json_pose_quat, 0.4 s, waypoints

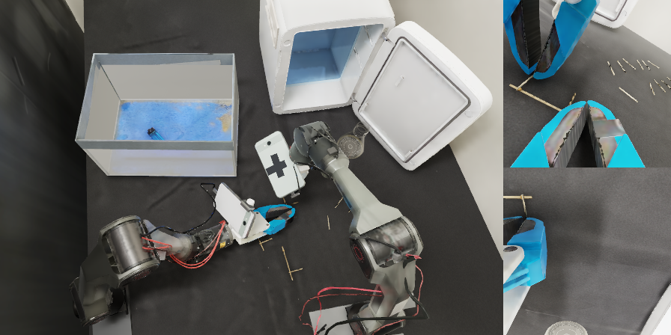R 349 -132 14, 5 10 -99, 91 40 8, 4. L 261 -132 19, 47 -80 -38, -69 -60 40, 0. Camera 20 -30 968, 36 1 -93, 7 -100 1
{"right": {"position": [0.349, -0.132, 0.014], "rotation": [0.008, -0.544, -0.837, -0.054], "gripper": 0.004}, "left": {"position": [0.261, -0.132, 0.019], "rotation": [0.375, 0.794, -0.243, 0.413], "gripper": 0.000}}

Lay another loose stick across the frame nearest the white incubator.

{"right": {"position": [0.348, -0.130, 0.014], "gripper": 0.007}}
